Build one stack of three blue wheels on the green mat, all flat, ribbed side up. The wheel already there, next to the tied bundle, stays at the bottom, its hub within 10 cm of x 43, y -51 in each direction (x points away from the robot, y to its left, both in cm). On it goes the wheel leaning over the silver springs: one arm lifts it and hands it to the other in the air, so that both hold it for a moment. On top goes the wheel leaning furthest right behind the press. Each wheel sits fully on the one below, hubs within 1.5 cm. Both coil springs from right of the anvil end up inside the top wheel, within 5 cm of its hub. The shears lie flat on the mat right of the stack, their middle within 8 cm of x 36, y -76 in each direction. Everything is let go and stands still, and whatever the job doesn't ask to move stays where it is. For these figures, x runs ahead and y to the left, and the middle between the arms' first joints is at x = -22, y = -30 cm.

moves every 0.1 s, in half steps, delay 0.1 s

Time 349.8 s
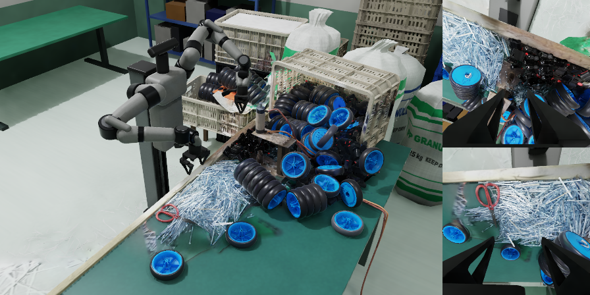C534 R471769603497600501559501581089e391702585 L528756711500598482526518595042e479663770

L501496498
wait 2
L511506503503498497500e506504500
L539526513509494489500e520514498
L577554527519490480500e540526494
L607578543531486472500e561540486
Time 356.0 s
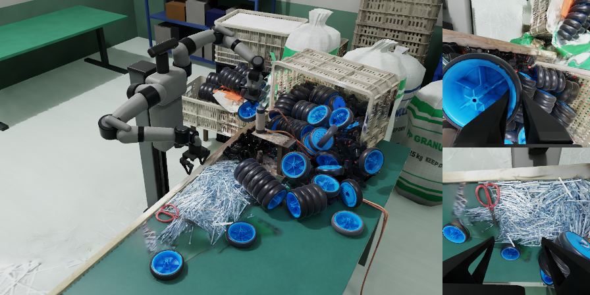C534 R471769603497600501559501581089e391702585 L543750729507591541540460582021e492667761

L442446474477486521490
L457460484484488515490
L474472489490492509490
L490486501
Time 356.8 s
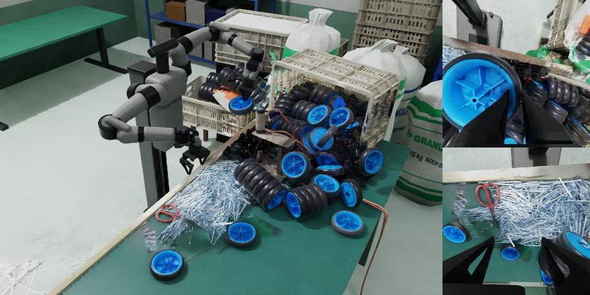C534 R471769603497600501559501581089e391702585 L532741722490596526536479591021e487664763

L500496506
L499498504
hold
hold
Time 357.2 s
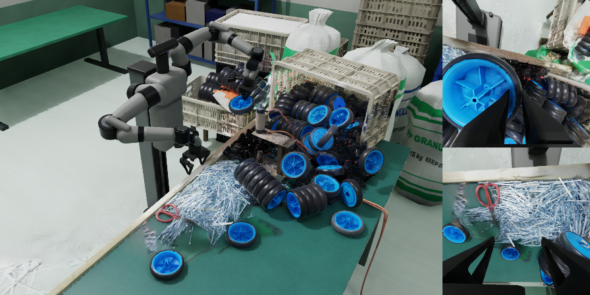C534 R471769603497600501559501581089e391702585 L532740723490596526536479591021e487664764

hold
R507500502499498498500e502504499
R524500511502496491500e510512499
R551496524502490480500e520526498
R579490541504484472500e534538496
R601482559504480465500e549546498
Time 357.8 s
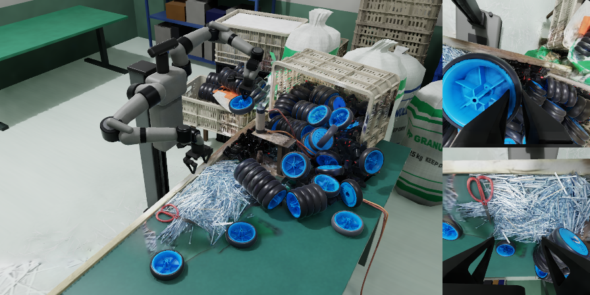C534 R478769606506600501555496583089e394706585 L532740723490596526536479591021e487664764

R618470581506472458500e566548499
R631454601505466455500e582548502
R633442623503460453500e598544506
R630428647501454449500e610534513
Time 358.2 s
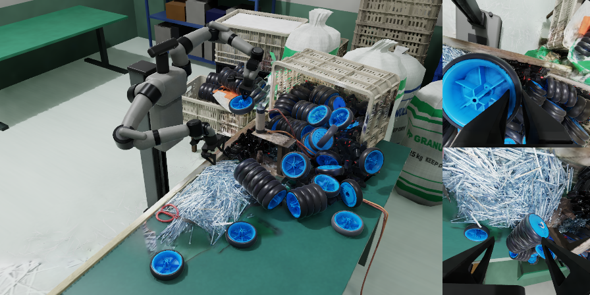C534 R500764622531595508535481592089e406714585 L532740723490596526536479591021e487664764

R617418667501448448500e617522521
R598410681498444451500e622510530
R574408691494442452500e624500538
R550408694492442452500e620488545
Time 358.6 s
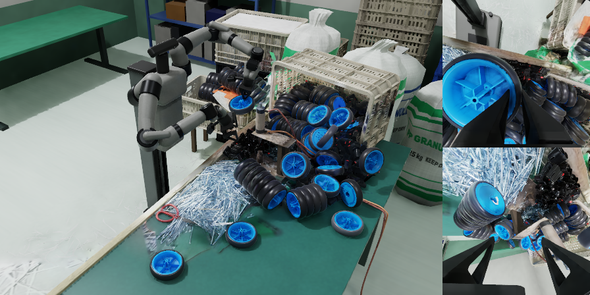C534 R522749655556580523493477597089e428719590 L532740723490596526536479591021e487664764

R524418689489442457500e609480551
R504430674488446462500e598474554
R490442653488452468500e583472552
R480456627490460474500e566474547
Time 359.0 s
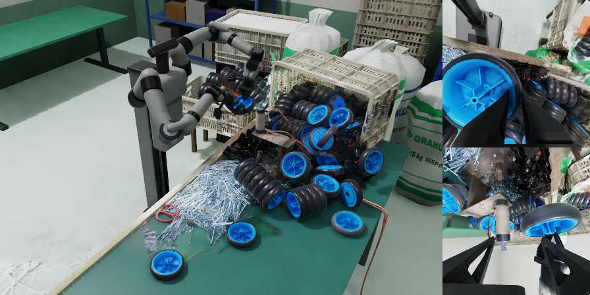C534 R526735690564565541453491588089e448716599 L532740723490596526536479591021e487664764

R482470593492470480500e546478536
R485486555494482487500e528486523
R496494522496494495500e512494511
R500500506
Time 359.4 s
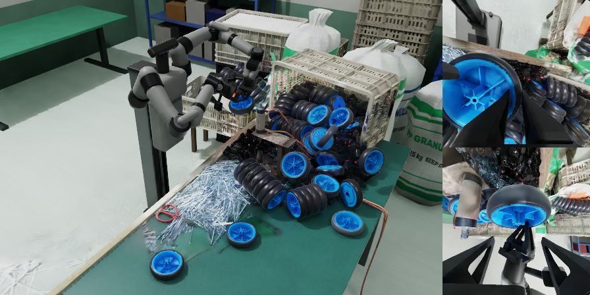C534 R522730706564559550438502578089e457712605 L532740723490596526536479591021e487664764

hold
hold
hold
R506510505498498501461
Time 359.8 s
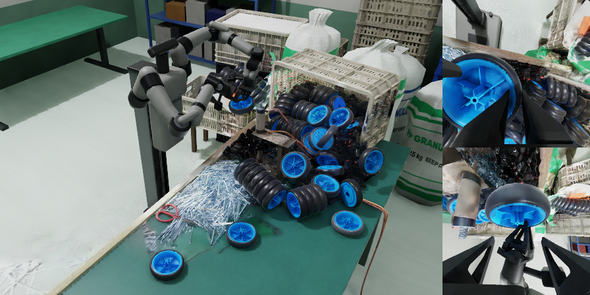C534 R523730707564559550437502578089e457712606 L532740723490596526536479591021e487664764

R511516507496496501461
R511518509496496501475
R509516510
R509514510498496501500
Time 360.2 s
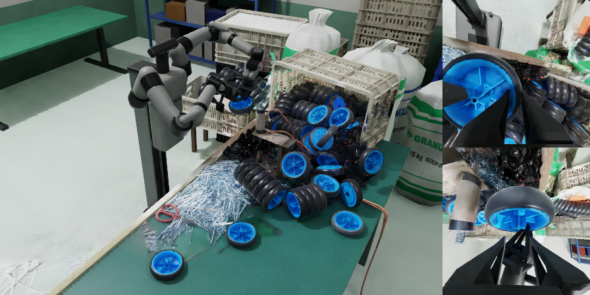C534 R525733708563560549436504577048e458713607 L532740723490596526536479591021e487664764

R509512508
R506512507
R502514508
R502512506
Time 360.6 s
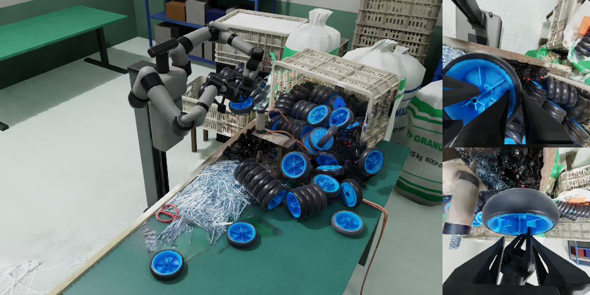C534 R526735709562561549435505576049e460713609 L532740723490596526536479591021e487664764

R504512505
R502512506
R502510506
R502508506
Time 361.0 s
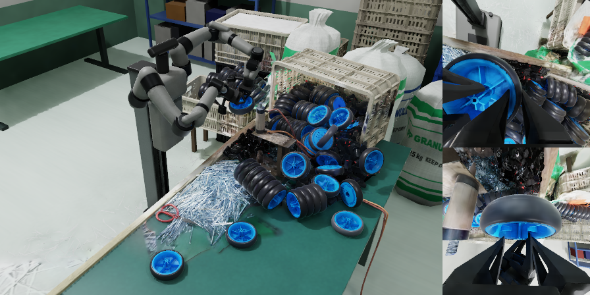C534 R527738709562562549435505576049e460714609 L532740723490596526536479591021e487664764

R504508505
R503510503
R501510504
R502510506
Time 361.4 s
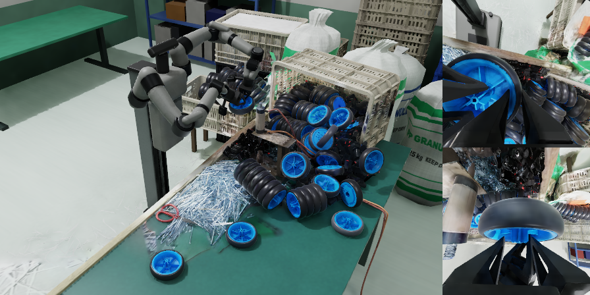C534 R528739709562561549435505576049e460714610 L532740723490596526536479591021e487664764

R502510506
R504508505
R502510506
R502508506
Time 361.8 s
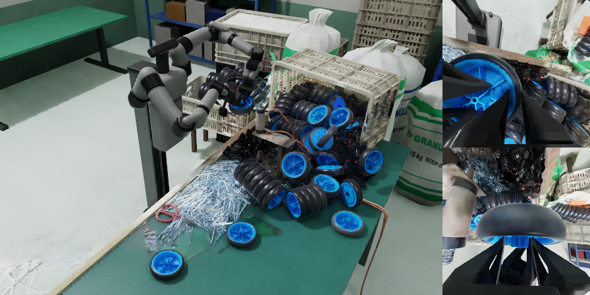C534 R528741710562561549435505576049e460715610 L532740723490596526536479591021e487664764

R499504504500500500460
R501500502500500500460
R499500502500500500465
R501500502500500500474
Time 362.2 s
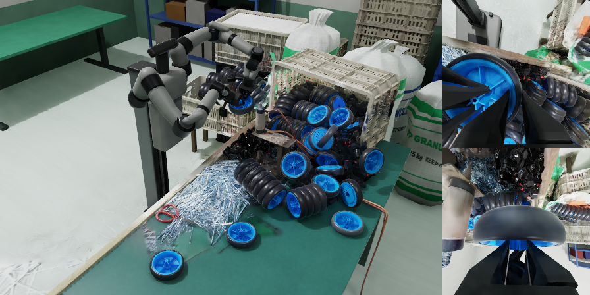C534 R528742710562562549435505576027e460716610 L532740723490596526536479591021e487664764

R500500500500500500474
R500500500500500500474
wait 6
L500500500500500500525
L500500500500500500525
L500500500500500500522
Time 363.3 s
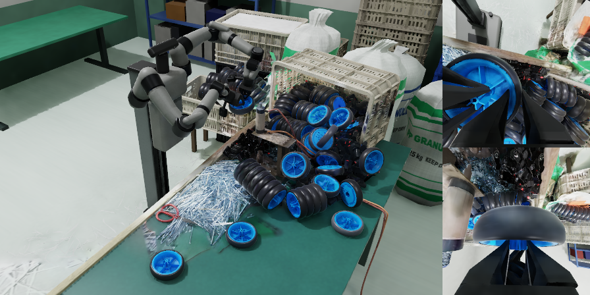C534 R528742710562562549435505576027e460716611 L532740723490596526536479591031e487664764

hold
hold
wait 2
L501488496
L504476493
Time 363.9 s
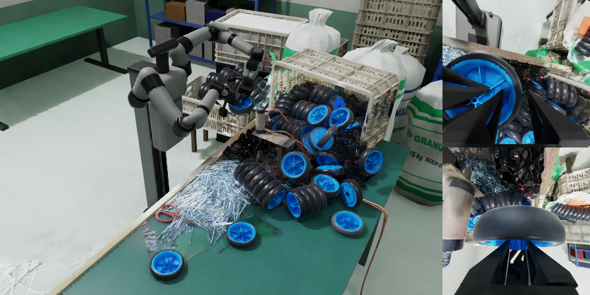C534 R528742710562562549435505576027e460716611 L532740723490596526536479591044e487664764

L508454491499500496500
L512440492498500494500
L516436512489502484500
L521442534484500475500e441486526
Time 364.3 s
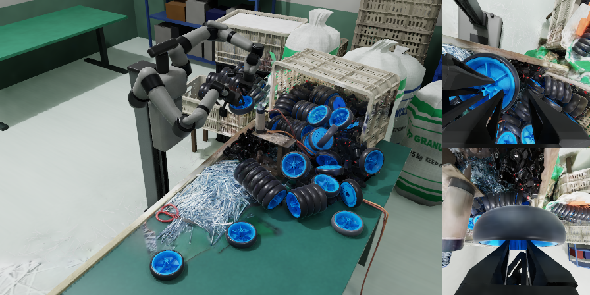C534 R528742710562562549435505576027e460716611 L533731722492597525536480591044e484663765

L517448556481498470500e422494538
L519446557478498467500
L515456543481498472500
L507472529487498483500
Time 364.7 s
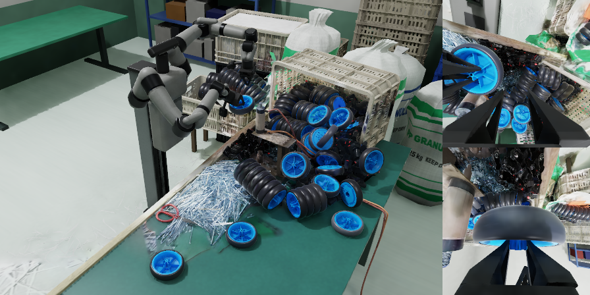C534 R528742710562562549435505576027e460716611 L537721732511599513532484593044e472662770

L502488512493500492500
L500494500
L499498496
hold
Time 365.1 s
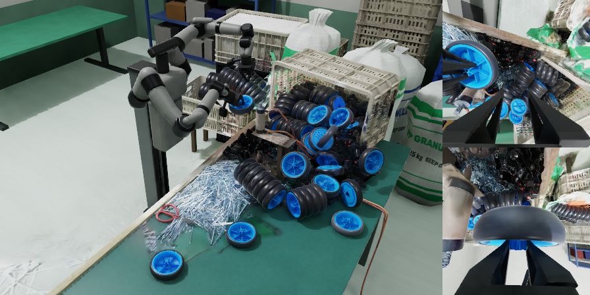C534 R528742710562562549435505576027e460716611 L537719735517598509531486594044e467663773

hold
hold
hold
hold
hold
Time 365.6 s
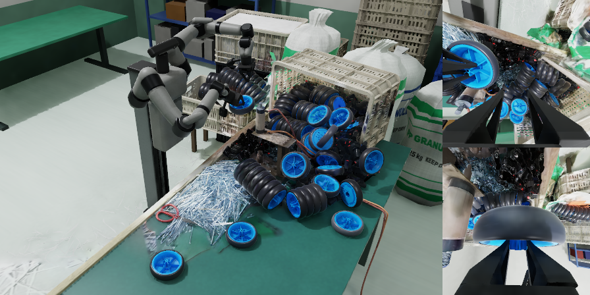C534 R528742710562562549435505576027e460715610 L537719734517598509531486594044e467663773

R494490487501500504490
R488482474505502509490
R475462445507504517490
R467446424507506523490
R463440413507506525490
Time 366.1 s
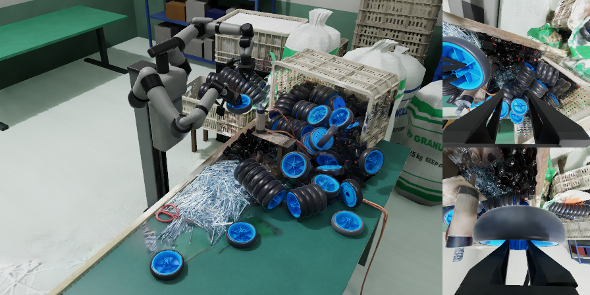C534 R524737704556565551436495576027e457713606 L537719734517598509531486594044e467663773

R463444411507506525490
R461446412506506525490
R461444413506504525490
R470456434506502519490
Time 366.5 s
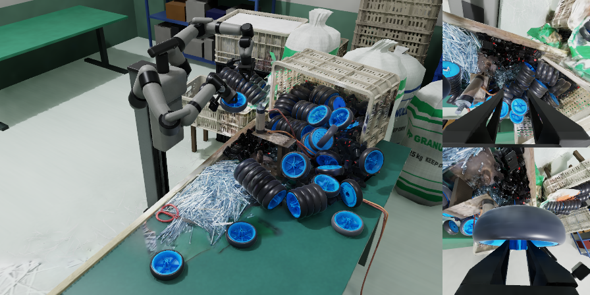C534 R516725687545572553441479578027e447703596 L537719734517598509531486594044e467663773

R480470454504504513490
R487486479502502508490
R495492491
R501496496
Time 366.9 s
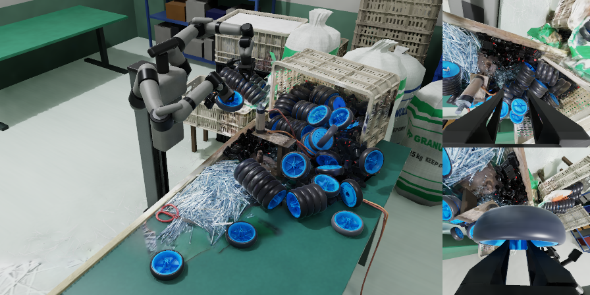C534 R512720680540574554444473578027e441696592 L537719734517598509531486594044e467663773

hold
R501496498
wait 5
R516504489502506499490e498504499
R559520453506522498490e493516496
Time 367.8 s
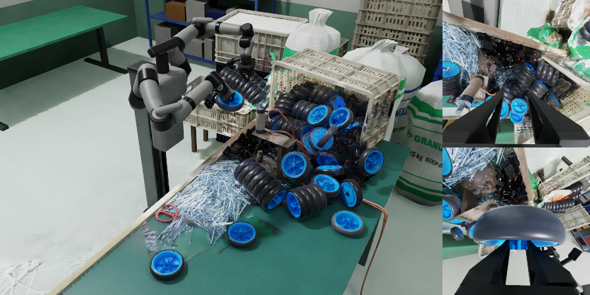C534 R513720680540574555444472578027e441697592 L537719734517598509531486594044e467663773

R612546393508546498490e485532492
R650582325508568500490e478548488
R649620267506580500490e469558488
R620662219498586501490e463566488
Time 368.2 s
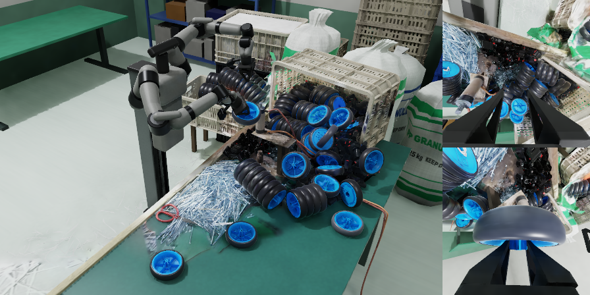C534 R536730654558570540473470591027e438702591 L537719734517598509531486594044e467663773

R553614323497550503490e475542493
R516634311493548506490e474544495
R496660263484558503490e470550498
R486640300483548507490e474540497
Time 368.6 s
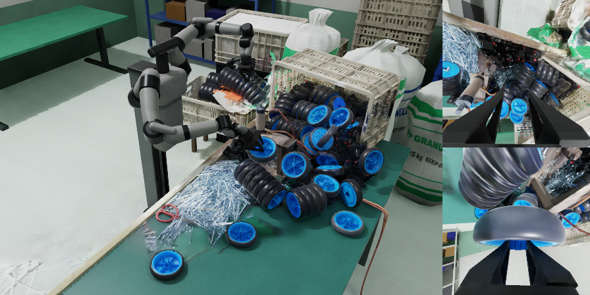C534 R550754610570571510514473595027e433711589 L537719734517598509531486594044e467663773

R433660313482540516490e468540499
R424646324478536509490e471542502
R389662291471542513490e468544503
R370650339477532520490e465538502
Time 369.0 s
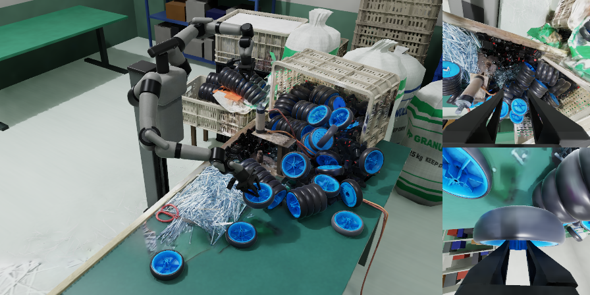C534 R538784567563574476545490589027e427718589 L537719734517598509531486594044e467663773

R420586422487514512490e480524502
R480526483e496510501
R509496502
R509496502
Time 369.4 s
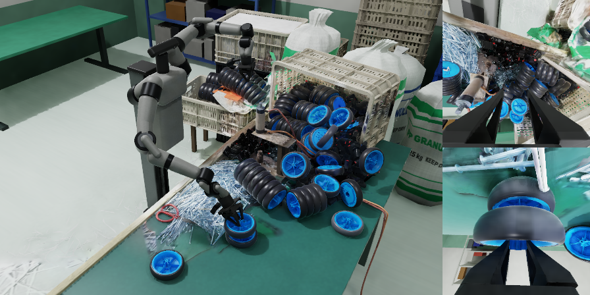C534 R522801550553577464555501583027e423723589 L537719734517598509531486594044e467663773

R509496503
R509494503
R507494502
R505496503
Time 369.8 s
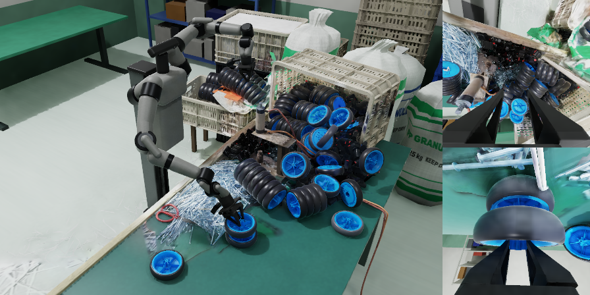C534 R523801550553576464555501583027e423723589 L537719734517598509531486594044e467663773

R504498501
hold
hold
hold
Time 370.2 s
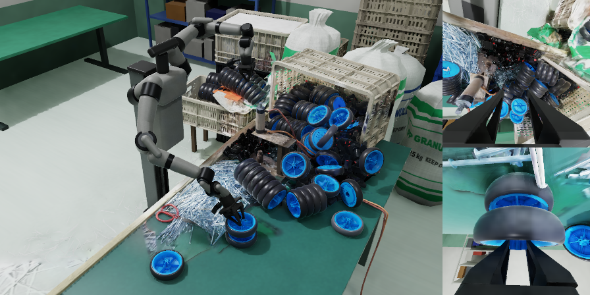C534 R524801551554576464555501584027e423723589 L537719734517598509531486594044e467663773

hold
R499506498
R501510498502500501490
R502514499
R502514499505500503490
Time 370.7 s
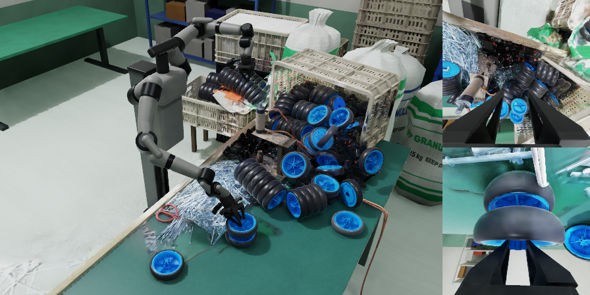C534 R524801550554576464555501584027e424723589 L537719734517598509531486594044e467663773

R501512504
R501510504
R501510502
R499514502
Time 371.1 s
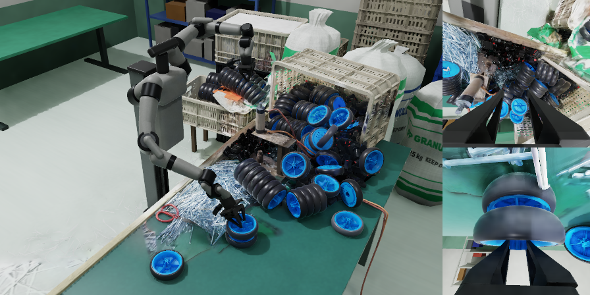C534 R525803550553577465555500584027e426724590 L537719734517598509531486594044e467663773

R497516503
R497516505
R499516504
R497518505
